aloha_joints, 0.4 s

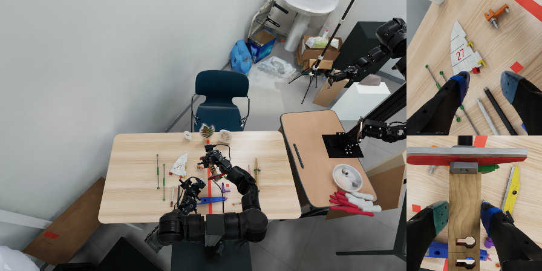R joints 60 5 -67 48 60 -25 -69, 392 -24 123, 19 8 -98, 23 -97 -3, 32. L joints 7 -28 38 117 20 2 56, 277 91 149, 77 -5 -64, -52 -63 -58, 34. Camera -97 46 1329, 49 -3 -87, -4 -100 1
[0.122, -0.481, 0.664, 2.034, 0.354, 0.036, 0.985, 0.37, 1.050, 0.086, -1.166, 0.840, 1.043, -0.430, -1.197, 0.35]

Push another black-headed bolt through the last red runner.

[0.145, -0.401, 0.502, 1.981, 0.171, 0.040, 1.077, 0.37, 1.050, 0.085, -1.166, 0.840, 1.043, -0.430, -1.197, 0.00]
